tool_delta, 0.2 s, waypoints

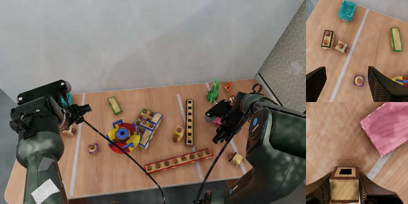R 276 633 304, 0 100 0, 78 0 62, 31. L -263 458 271, -25 85 46, 88 0 48, 58. Camera 657, 0 80 60, 100 0 0

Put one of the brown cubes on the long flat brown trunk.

R513495472500500511469 L500500500500500500502
